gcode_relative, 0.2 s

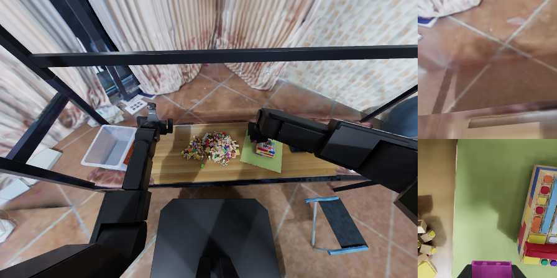R 518 -184 86, 0 0 -100, -20 -98 0, 22. L 616 265 118, 86 8 -51, 1 -99 -14, 99. Base. Camera 220 24 622, 50 0 -87, 0 -100 -1

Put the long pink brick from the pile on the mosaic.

T1 G91 G1 X-5.0 Y-31.6 Z-0.4 A-0.1 B0.3 C-1.0 S0.0
